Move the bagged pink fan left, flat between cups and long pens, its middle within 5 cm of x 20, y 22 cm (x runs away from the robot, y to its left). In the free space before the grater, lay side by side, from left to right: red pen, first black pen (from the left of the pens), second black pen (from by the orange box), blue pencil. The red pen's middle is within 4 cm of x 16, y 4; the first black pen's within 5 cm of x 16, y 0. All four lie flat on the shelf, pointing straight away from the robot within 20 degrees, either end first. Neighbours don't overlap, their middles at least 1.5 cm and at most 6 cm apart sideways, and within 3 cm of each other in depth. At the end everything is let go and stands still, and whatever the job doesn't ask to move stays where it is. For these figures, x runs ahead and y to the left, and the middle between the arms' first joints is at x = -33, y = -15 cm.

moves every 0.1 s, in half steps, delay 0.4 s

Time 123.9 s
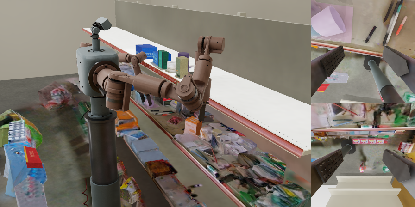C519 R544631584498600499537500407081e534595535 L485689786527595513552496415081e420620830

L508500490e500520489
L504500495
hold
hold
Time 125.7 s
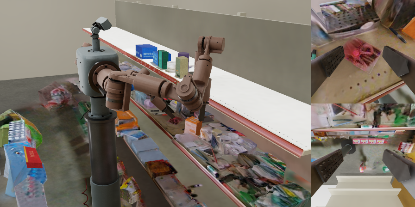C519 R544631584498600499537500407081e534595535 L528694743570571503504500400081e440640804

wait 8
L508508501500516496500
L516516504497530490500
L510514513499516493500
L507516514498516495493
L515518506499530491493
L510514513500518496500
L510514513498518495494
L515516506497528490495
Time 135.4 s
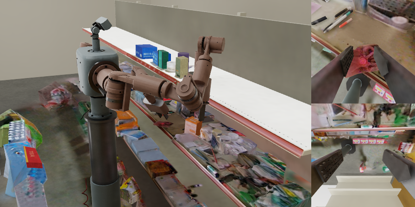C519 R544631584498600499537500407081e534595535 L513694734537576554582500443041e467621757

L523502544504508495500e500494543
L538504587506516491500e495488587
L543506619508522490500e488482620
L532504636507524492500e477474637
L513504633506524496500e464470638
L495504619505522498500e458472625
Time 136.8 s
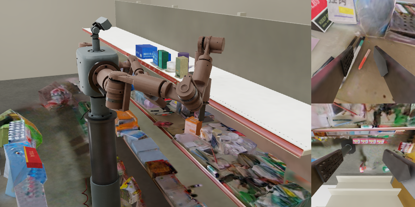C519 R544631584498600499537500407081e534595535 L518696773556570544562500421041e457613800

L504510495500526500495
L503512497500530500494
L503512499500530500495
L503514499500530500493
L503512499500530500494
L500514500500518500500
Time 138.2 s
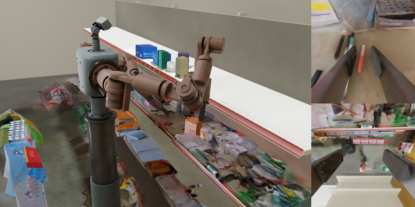C519 R544631584498600499537500407081e534595535 L520702771568569522531500405029e448612812

L500500500500500500495
L500502500500498500495
L500488500
L500476500
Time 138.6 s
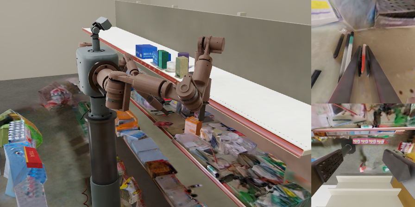C519 R544631584498600499537500407081e534595535 L520703771568569522531500405006e448612812

L499470502500486500495
L501470503500470500495
L502480494500478500495
L502492494
hold
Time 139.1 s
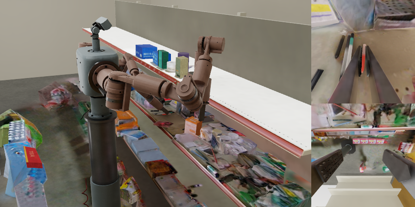C519 R544631584498600499537500407081e534595535 L520700771568570524533500406006e449611811

hold
hold
L502498475504504501495e511508483
L505496429511512504495e530524447
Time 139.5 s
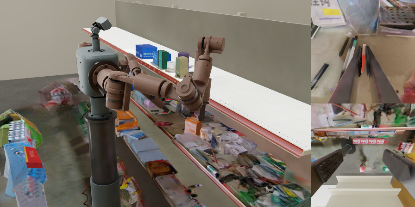C519 R544631584498600499537500407081e534595535 L520697771564570532544501410006e453611806

L503496413511514504495e534528436
L500500446503508503495e519516464
L500502485
hold
hold
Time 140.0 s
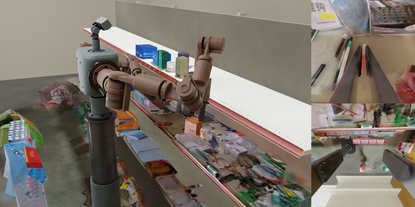C519 R544631584498600499537500407081e534595535 L521696764565569532539506408006e456613802

hold
L500510500
L500520500
L498520499
L498518499
L500520500e506496490
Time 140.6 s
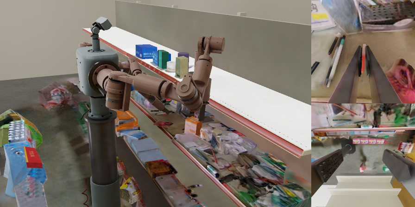C519 R544631584498600499537500407081e534595535 L520696759565569531537507408006e458615798

L500512500e509488489
L502506501
L502508501
L500506500500500500517
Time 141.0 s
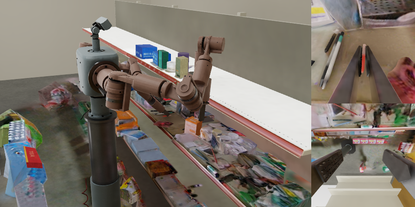C519 R544631584498600499537500407081e534595535 L520700759564570531538507408006e457617797

L498502499500500500517
L500500500500500500508
hold
hold
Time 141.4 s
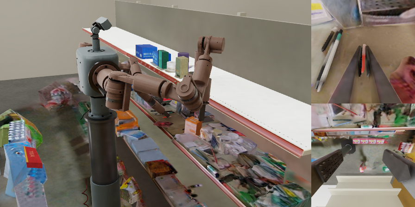C519 R544631584498600499537500407081e534595535 L520702760564570532538507408009e458616796

hold
L500492500
L500486500
L500482500e509474495
L500480500e510470496
L502480501
L502482501
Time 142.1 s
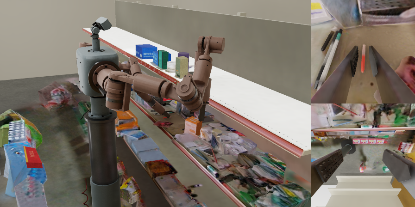C519 R544631584498600499537500407081e534595535 L520702759565570531538507408021e458615796

L500480500500500500507
L500480500500500500507
L502488501
L502496501
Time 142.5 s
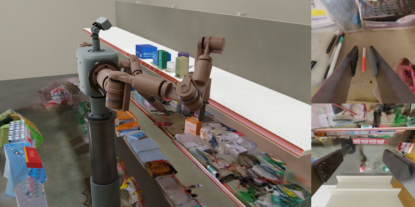C519 R544631584498600499537500407081e534595535 L520698759565570532538507408021e460611796

hold
hold
L499502497e496506505
L493508495497506503500e483522521
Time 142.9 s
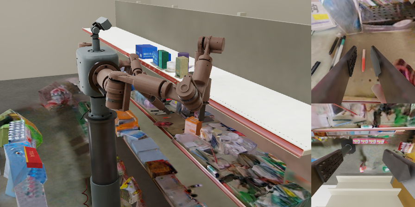C519 R544631584498600499537500407081e534595535 L520695759565570531537507408028e460609796

L486514497493510508500e462540545
L484514507490512509500e442556563
L484510519491512507500e427564570
L484504534492512503500e416566570
L483500547496510500500e409560565
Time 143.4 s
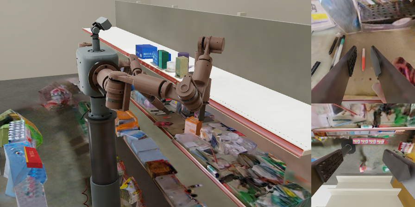C519 R544631584498600499537500407081e534595535 L520696759564571529534507406028e457612799

L484498556498506499500e414550554
L486496555500504500500e430536539
L491498537e454522523
L495500517e482510508
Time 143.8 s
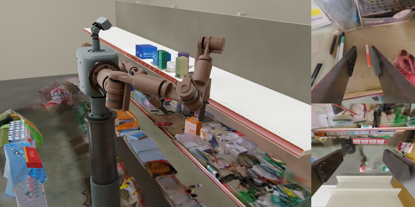C519 R544631584498600499537500407081e534595535 L517697763564575518523504403028e443623812

hold
hold
hold
hold
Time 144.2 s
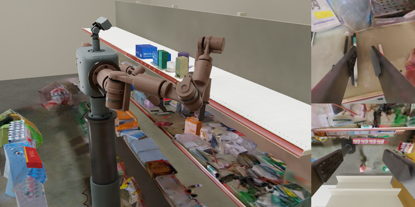C519 R544631584498600499537500407081e534595535 L515696771564575517521504402028e430630820

L499500497e496506499
L493504495497504501500e482520501
L486508492495508502500e461534506
L477508497492510503500e441548508
L473508504490510504500e423558508
L467508519490508503500e409560506
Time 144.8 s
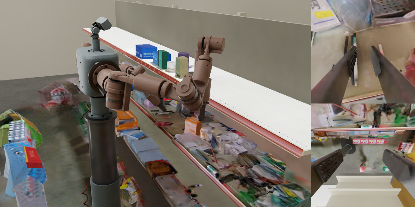C519 R544631584498600499537500407081e534595535 L515696771565575516520504402028e428632820

L463506533491508501500e399556505
L461504549494508500500e393550502
L460502562499504497500e395540499
L460502568501502498500e403530495
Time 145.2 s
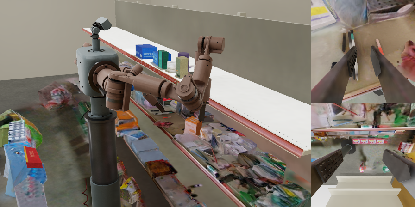C519 R544631584498600499537500407081e534595535 L511696771565576507511500401028e417641821

L463500565503502499500e416522494
L468500554503500497500e435514495
L478500532e460506497
L490502515e486502498
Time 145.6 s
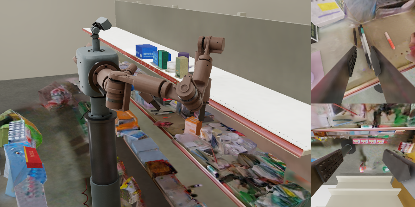C519 R544631584498600499537500407081e534595535 L504696781566575501504498400028e397650821

L499502504
hold
hold
hold
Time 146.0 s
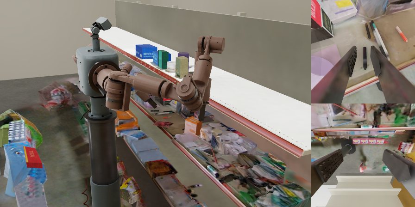C519 R544631584498600499537500407081e534595535 L498696790567574503504500400028e385652821

hold
L501508498
L500516494
L501520492e505488509
L501520492e506484513
L500518500
L499520502
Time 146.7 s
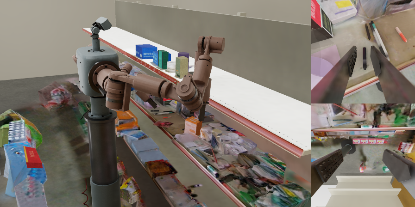C519 R544631584498600499537500407081e534595535 L499696790567574502503500400028e384652821

L499516502
L498512499e503490508
L500510500e504486510
L501506503502500501472
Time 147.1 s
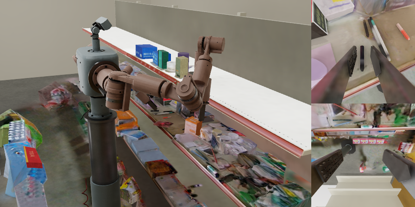C519 R544631584498600499537500407081e534595535 L499700788567574502503500400028e385651822

L499502502502500501472
L500500500500500500493
L500500500500500500493
L500500500500500500493
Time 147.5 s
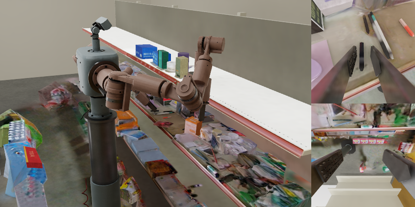C519 R544631584498600499537500407081e534595535 L499703788567574502503500400018e384650822

L500488500
L500476500
L506476502
L513480505
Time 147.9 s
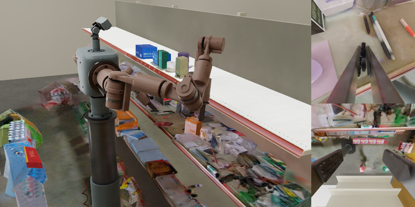C519 R544631584498600499537500407081e534595535 L499703789567574502503500400008e385650823

L515482506
L514482508
L509490504e511486511
L504496501e505488509
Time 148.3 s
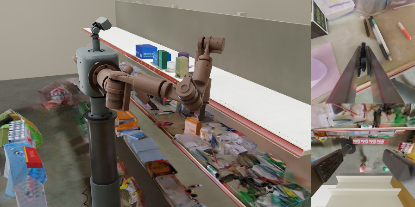C519 R544631584498600499537500407081e534595535 L499700789567574503503500400008e386649823

hold
hold
hold
hold
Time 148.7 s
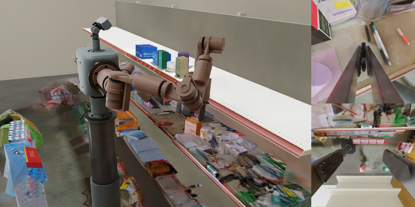C519 R544631584498600499537500407081e534595535 L501697790567574503503500400008e388647824

L503500493e507500499
L514502471496500500493e527500498
L529502443491500501493e553498496
L542498418488502502493e581492492
L549494399488502502493e600484487
L550492391490502503493e615472482
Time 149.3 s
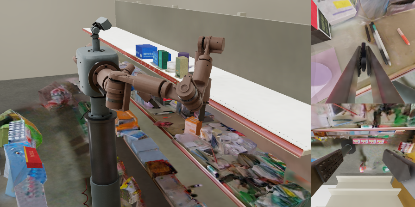C519 R544631584498600499537500407081e534595535 L502697789567575502504499400008e391646825

L550490393e626458477
L546488402502502501493e628446472
L542486418e624434466
L541484437509500499493e614426464
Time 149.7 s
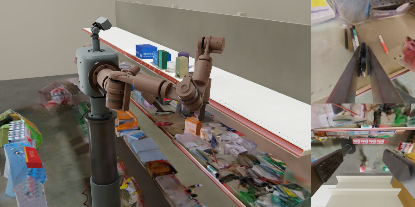C519 R544631584498600499537500407081e534595535 L510698771565576496505491401008e407644823

L536484459513496499493e603422459
L532482474515496495493e586424459
L528482490513498494493e565432466
L522484498510498496493e545446473
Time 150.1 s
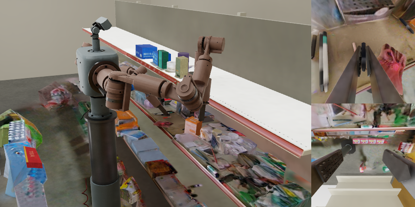C519 R544631584498600499537500407081e534595535 L518696753564577496506490401008e431633817

L514490502508498497493e527468481
L506496500e512488492
hold
hold
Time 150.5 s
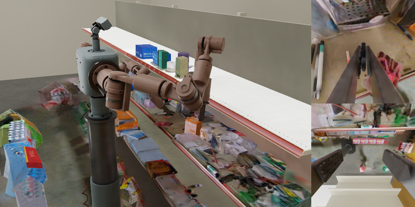C519 R544631584498600499537500407081e534595535 L524694749566575505510498400008e446620810

hold
hold
L502508501500488500493
L502518501500478500493
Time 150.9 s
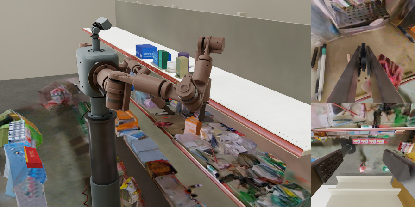C519 R544631584498600499537500407081e534595535 L525693749566575507510500401008e450617808

L500522496500476500493
L498524495500476500493
L497524497500478500493
L499524497500478500493
L499522497500486500493
L500520496e511494483
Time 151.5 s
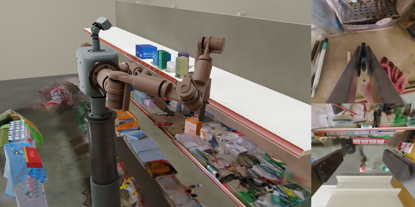C519 R544631584498600499537500407081e534595535 L525696750564575517526500403008e453620801

L499516497e509486493
L502510501
L500504500500500500515
L500502500500500500515
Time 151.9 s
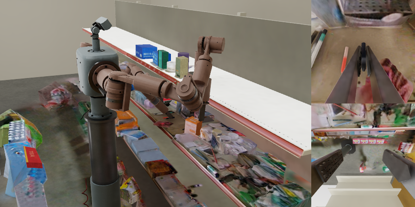C519 R544631584498600499537500407081e534595535 L525701750562574525538500407008e456624795

L500500500500500500507
hold
hold
hold
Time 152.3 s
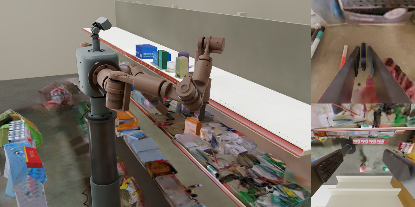C519 R544631584498600499537500407081e534595535 L525703750562574525538500407018e457623794

L500492500
L500484500
L502482501
L502482501e509474499
L500478500500500500518e511470500
L500474500502502501518
L500472500500500500524
